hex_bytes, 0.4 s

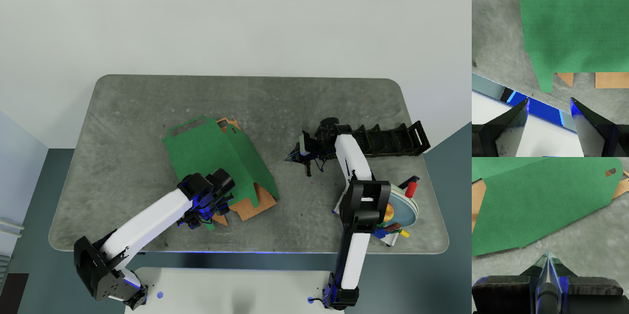R 199 887 429, -73 69 2, 4 1 100, 0. L -70 820 201, 2 100 0, 89 -1 45, 48. Camera 959, 1 90 44, 100 -2 0

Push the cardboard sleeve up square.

7D982580681D81B7D2FFF7FB8057F6800800800738
